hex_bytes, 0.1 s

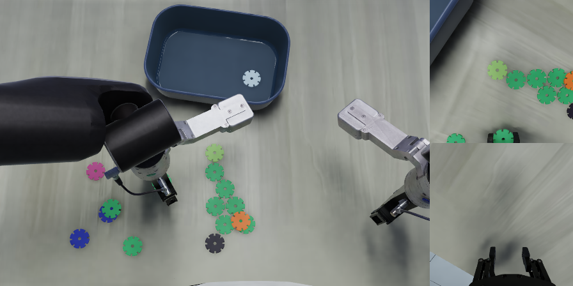R 269 780 127, 0 100 0, 77 0 64, 42. L -95 821 173, 0 100 0, 50 0 -87, 31. Camera 858, -1 96 28, 100 1 0

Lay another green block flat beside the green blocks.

80080080080080080062B87C853808800800800A6D
